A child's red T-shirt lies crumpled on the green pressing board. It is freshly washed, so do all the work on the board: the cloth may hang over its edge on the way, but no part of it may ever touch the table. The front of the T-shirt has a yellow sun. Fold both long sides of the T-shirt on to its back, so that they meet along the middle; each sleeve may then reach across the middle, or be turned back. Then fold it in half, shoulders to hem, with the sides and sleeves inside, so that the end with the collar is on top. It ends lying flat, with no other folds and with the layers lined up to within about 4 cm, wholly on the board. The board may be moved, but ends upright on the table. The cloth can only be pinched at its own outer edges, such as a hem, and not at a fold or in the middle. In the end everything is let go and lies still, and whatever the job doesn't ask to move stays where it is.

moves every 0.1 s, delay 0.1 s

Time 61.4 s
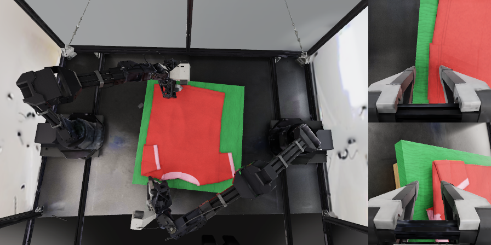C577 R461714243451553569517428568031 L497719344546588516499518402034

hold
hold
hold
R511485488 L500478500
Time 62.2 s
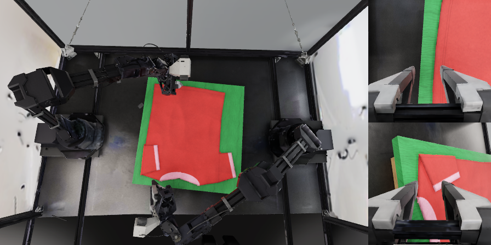C577 R466706239452554569515428567032 L497709343545588515497518402035

R522461542501492473500 L505499436506527508500
R532454556499490469500 L500500423507533510500
R540454559497488467500 L493504418508535512500
R551460554495485468500 L486504420508535512500
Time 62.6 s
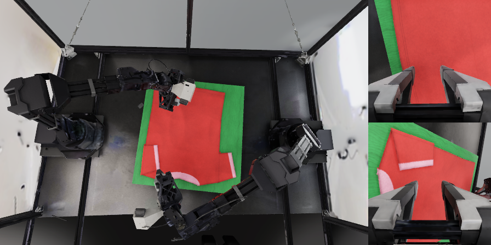C577 R476690254465570562477429567032 L499708318539592507459524412035

R559466550493483469500 L482504422509535511500
R567476543491481470500 L475504427509535511500
R573483541490480471500 L471505430509536511500
R579493535489479473500 L467505437510535511500
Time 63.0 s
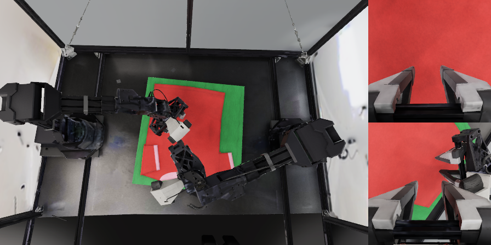C577 R496678269477583551444446563032 L493709295531595503427526436035

R582500532488479475500 L464504439510535510500
R585510527486478477500 L462504445510534510500
R587518520485477479500 L462504453510532509500
R588527511483475482500 L469504467508524507500
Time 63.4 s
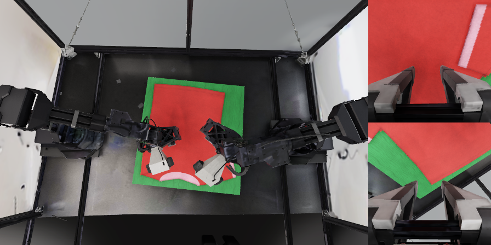C577 R530675280490595530415476547032 L481709272522597504405523480035

R588535506483474483500 L475504478506517505500
R582542499482475486500 L485505491504509504500
R577545493482477488500 L490505498502504503500
R558541490486483491500 L494505501
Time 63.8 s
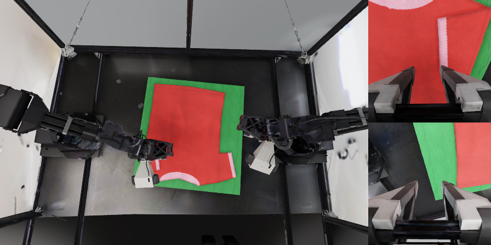C577 R557682281494599512403492523032 L476709266521598505402521495035

R541535490489487492500 L495504500
R520524491494493493500 L495504500
R509517494496497493500 L495505500
R502513495498499493500 L496504501
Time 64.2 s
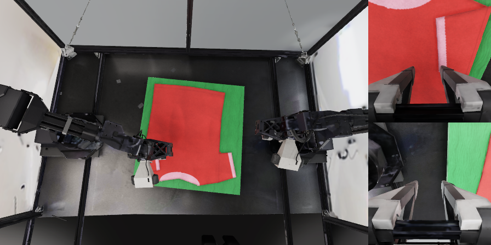C577 R570688279495600501401495510032 L475709266520598505402520495035

R501513495498499493500 L497503500
R500512496498499493500 L498502500
R500512496498499493500
R500510497499499495500
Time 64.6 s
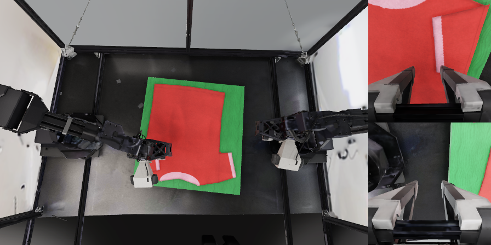C577 R571690279497600500400497509032 L474710267519598506402519496035

R500506498
R501503499
hold
hold
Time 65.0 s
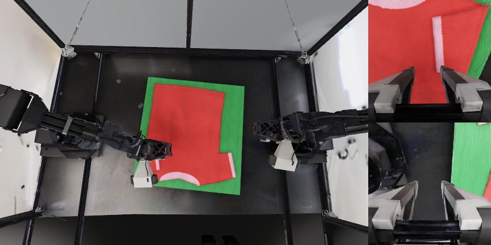C577 R571691278500600499400500509032 L474710267519598506402519496035

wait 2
L496509504500496500500
L493517510500493500500
L494525511500492500500
L495528510500493500500
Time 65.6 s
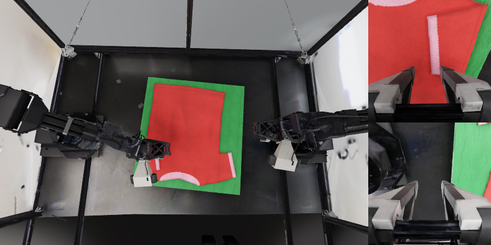C577 R571692278500600499400500509032 L472714268518598507402519493035

L498526508500495500500
L500521506500497500500
L501513504
L501509505
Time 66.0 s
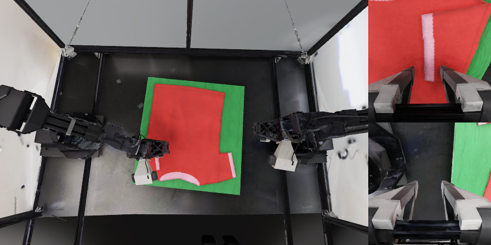C577 R571692278500600499400500509032 L472720269519598507403520490036

L500508505
L500508504
L499509504
L499508504
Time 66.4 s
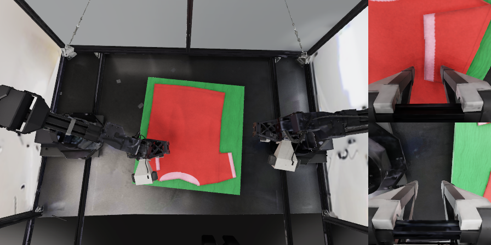C577 R571692278500600499400500509032 L472720269520598507403521489036

L498509505501498502500
L498509505500498502500
L499508504
L499508504
L498509504500498502500
L498509505501498502500
L498509505501498503500
L498508504501498502500
L498504504
L497500504501499503500
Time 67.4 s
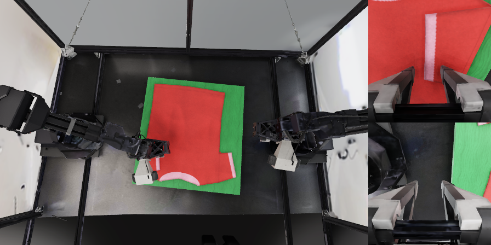C577 R571692278500600499400500509032 L472720269521598507403521489036

L497501505500498503464
L498502504500499502464
L501502503500499501478
L501502503500499500489
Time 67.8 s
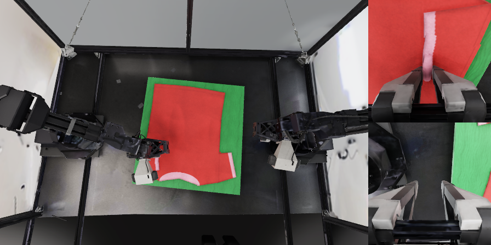C577 R571692278500600499400500509032 L471720269518598507403519489012

L501502503500499500489
L502501503500499500489
L501501503
L500501502
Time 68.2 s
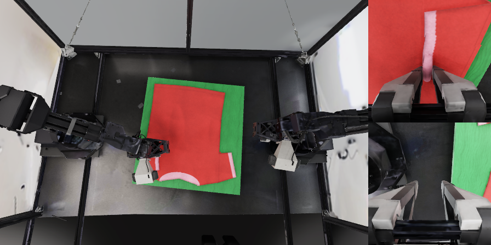C577 R571692278500600499400500509032 L472720270518598507403519488012

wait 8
L498490501500499506490
L494481501499500513490
L491464501499500521504
L489450501498499527500
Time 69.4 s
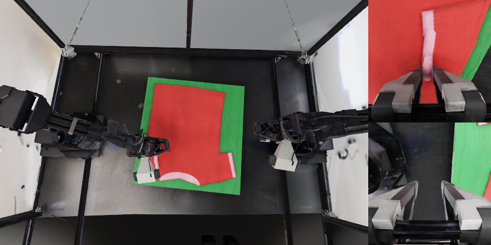C577 R571692278500600499400500509032 L470717271508599507401509487012

L492444500499499527500
L496442499500500525500
L510447497501501522500
L523452495501501521500
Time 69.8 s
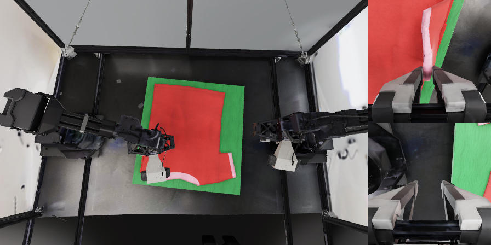C577 R571692278500600499400500509032 L468697271473596509405474485012

L537466495501501515500
L545477495500501509500
L550490495499501502500
L552497494499501497500
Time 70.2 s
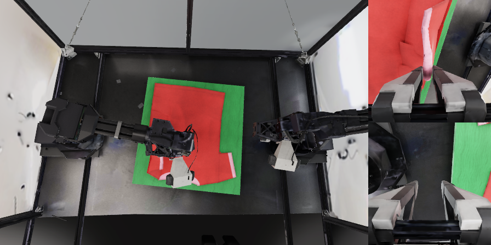C577 R571692278500600499400500509032 L480690270459591510409461485012

L551509494498501495500
L548516495498501493500
L538516495499502494500
L529511497499501494500
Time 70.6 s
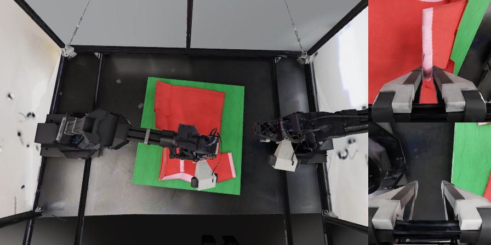C577 R571692278500600499400500509032 L500697267464593509407465485012

L515502497499501496500
L506495498499501497500
L501491499
L500491499
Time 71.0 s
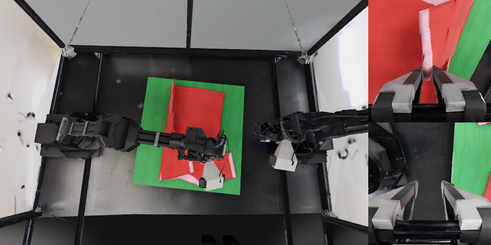C577 R571692278500600499400500509032 L503700267465593509407467485012

L500490499
L499491498
L499491499
L500492499
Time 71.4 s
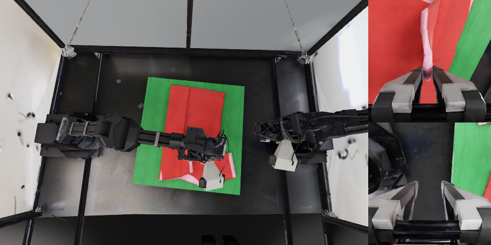C577 R571692278500600499400500509032 L504700267465593509407467485012

L500492499
L499493499
L500495499
L500497499
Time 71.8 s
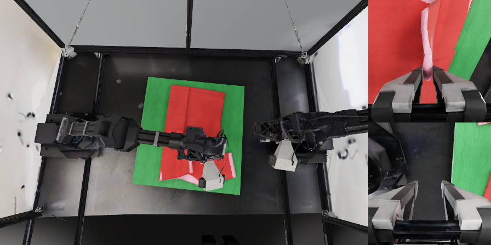C577 R571692278500600499400500509032 L504698267467594509406468486012

hold
hold
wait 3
L503506500500500499500
L507513499500500497500
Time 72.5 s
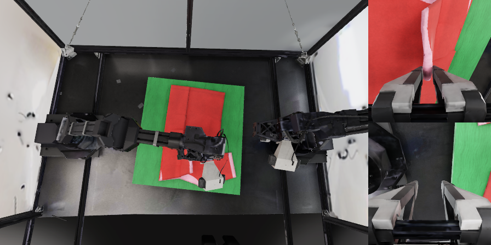C577 R571692278500600499400500509032 L504698267467594508406468486012

L515524498499500493500
L520531498499500491500
L519537499499500488500
L516540499500500486500
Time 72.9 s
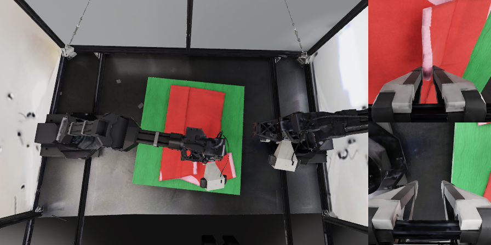C577 R571692278500600499400500509032 L510708266477597507403478486012

L511533500500500487500
L506525500499500490500
L502514499500500494522
L501506500500500497522
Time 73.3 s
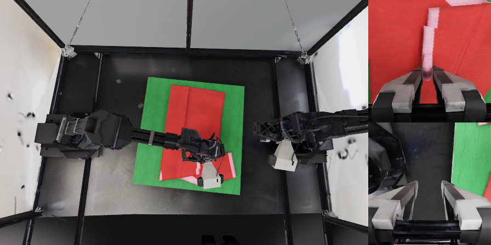C577 R571692278500600499400500509032 L513717266490599506401491487018

L500503500500500500514
L500502500
L500502500
L500502500
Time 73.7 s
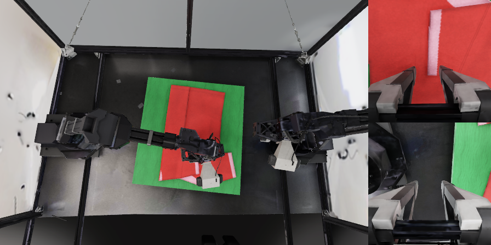C577 R571692278500600499400500509032 L513717266490599506401491487032

L500502500
L503475499501500505500
L506454500501500509500
L503461500501500509500
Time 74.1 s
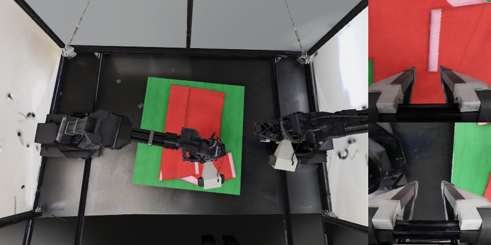C577 R571692278500600499400500509032 L514712266488599506402489487032

L496480494503495504500
L493491487505491500500
R492501499500500499500 L485487474511482494500
R485502499500500498500 L476477463515476489500
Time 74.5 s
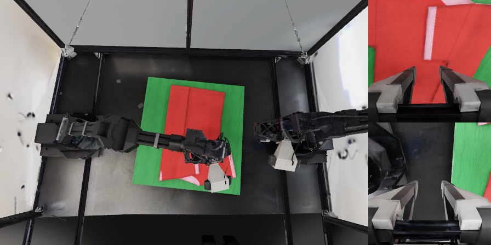C577 R571692278501600499400501509032 L513704265483598510404485477032

R466505497499501496500 L466469458516473483500
R450507496499501495500 L460471458516472480500
R438516496499501494500 L455473466513472476500
R433523497499501493500 L452477473510473475500
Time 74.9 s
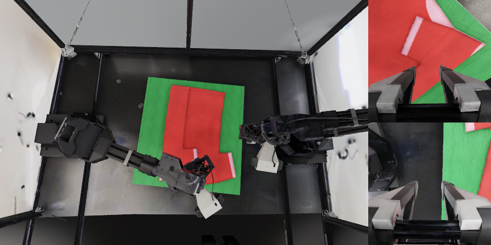C577 R560695277509600499401509509032 L501694251497597524418511444032

R435530498498502494500 L450481480506475473500
R439534499498502494500 L449485485503476472500
R455529501499501496500 L448490490498478471500
R467521501499501498500 L448494493495481470500
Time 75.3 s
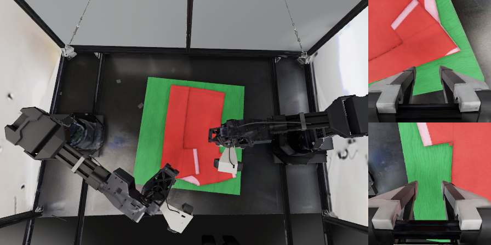C577 R538709275520598498403520509032 L480685244522592531455538419032

R481508502 L449501497491484471500
R490499502 L450506499488486472500
R494494503500501503500 L452512503483489474500
R495494503500501503500 L454516505480491476500
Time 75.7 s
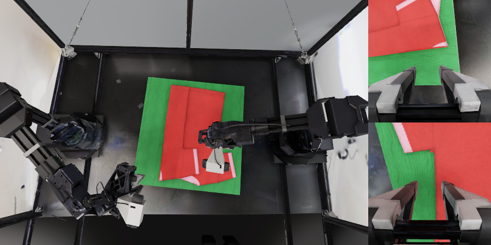C577 R534713275522598497403522509032 L464684243545586523484534407032

R495493503500501503500 L458522507479494480500
R496493503 L460526506479497483500
R497494503 L471525505484499489500
R498495502 L481522503490501493500
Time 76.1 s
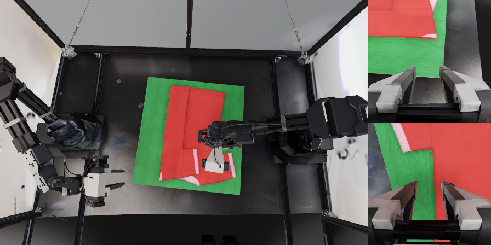C577 R534712276521598497403521510032 L449688246563577503499505400032

R498495501 L492516502497501497500
R499497500 L498512501
R500498500 L501509499504501500500
L502508499504501500500
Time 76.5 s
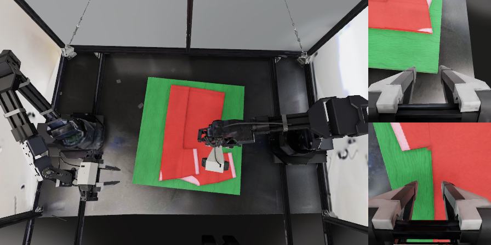C577 R533711276520598497403520510032 L445691246567574496499495400032

L502508499505501500500
L501508500504500500500
L501504499
L500502500
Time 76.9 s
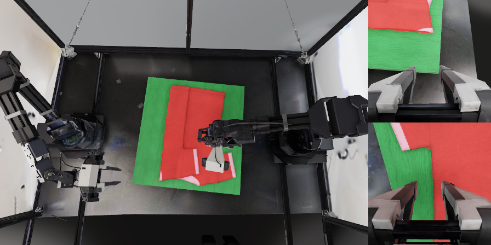C577 R533711276519598497402520510032 L445692246567574498499498400032

hold
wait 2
R500510499500498500500
R500519498500496500500
R502528497500496499500
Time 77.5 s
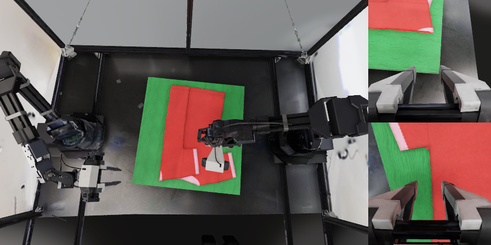C577 R532712276517598497402517509032 L445693246567574498499499400032

R505536496500496497500
R504531497500497497500
R505525497500498497500
R506517497500499497500
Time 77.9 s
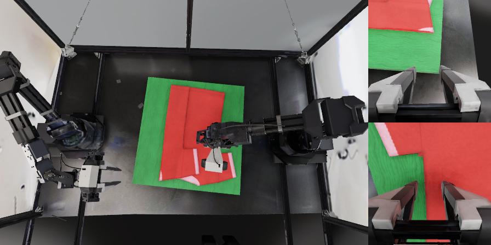C577 R532720276517598498402518507032 L445693246567574498499499400032

R505512497
R505509497
R505509497
R505509497
R505509497
R506509497500499497500
R506509497500499497500
R505508497
R505508497
R505508497
R505509496
R505509497
R505505497
R506501497
R506501497500499497467
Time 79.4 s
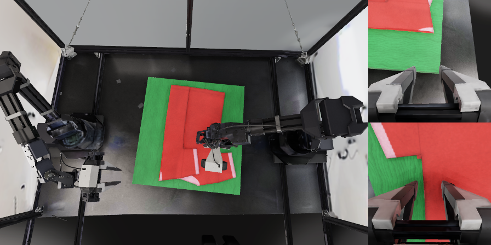C577 R532721276517598498402518507033 L445693246567574498499499400032

R506502497500499497467
R504502498500499498481
R503502497500499499489
R503502498500499499489
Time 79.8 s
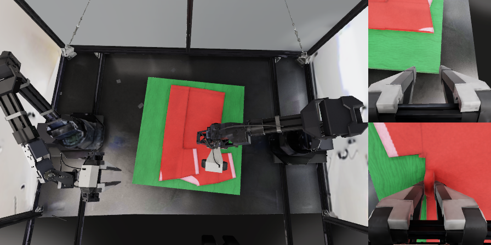C577 R532721276518598498402518506012 L445693246567574498499499400032

R503502497500499499489
R502501498
R501501498
R502501499
hold
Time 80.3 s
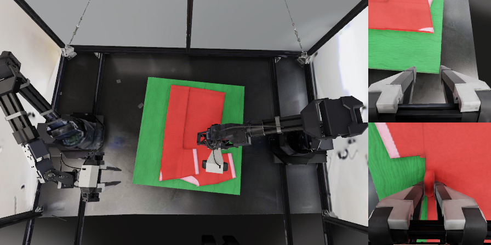C577 R533721275519598498402519506012 L445693246567574498499499400032

hold
hold
hold
R499491501500500495490
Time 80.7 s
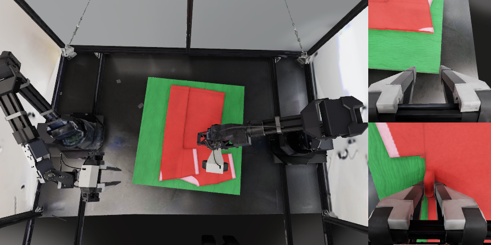C577 R533721275519598498402519505012 L445693246567574498499499400032

R498481500499500490490
R490466501498500480505
R483455501498500471500
R473454504498501469500
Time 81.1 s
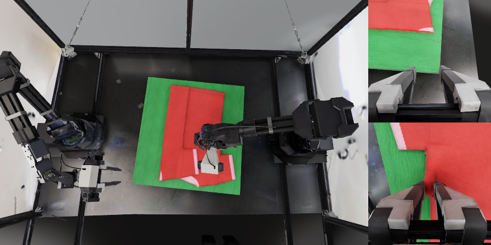C577 R533715275537593497407537504012 L445693246567574498499499400032

R467456505497501470500
R457466507498501488500
R451473507499501504500
R446486507500500515500
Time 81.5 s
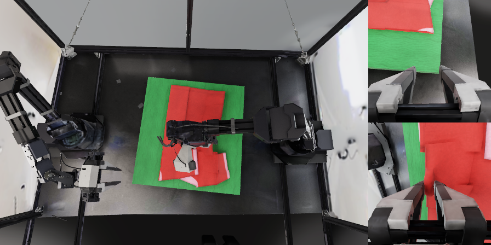C577 R521703275561579495421561504012 L445693246567574498499499400032

R444494508501501518500
R453500508501501516500
R463500508500501514500
R479496507500501509500
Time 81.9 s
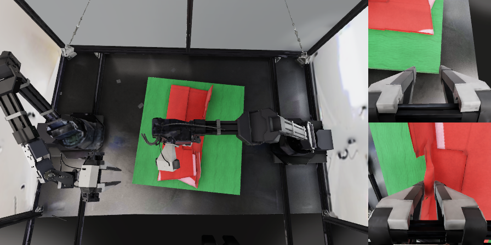C577 R504703276547588496412547504012 L445693246567574498499499400032

R489494506500500505500
R495492506500500503500
R497492505500501503500
R498491505499501503500
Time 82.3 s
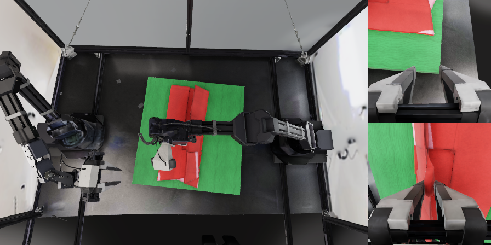C577 R500704277544590497410544504012 L445693246567574498499499400032

R498492505500501503500
R499491504
R499491503
R499492502
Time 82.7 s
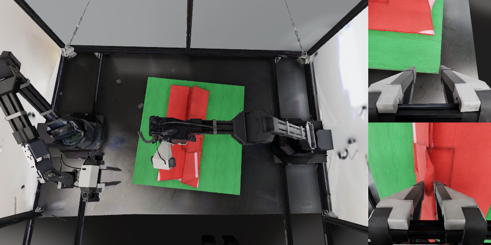C577 R500704277543590496410543505012 L445693246567574498499499400032

R499493501
R500496500
hold
hold
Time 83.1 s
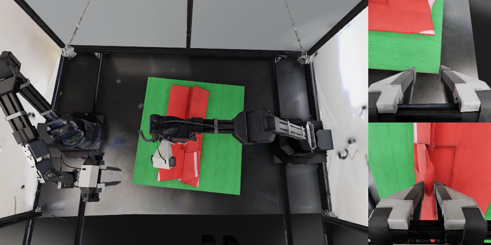C577 R499702278541591496409541505012 L445693246567574498499499400032

hold
hold
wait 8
R496507500500500501500
R491513501500500503500
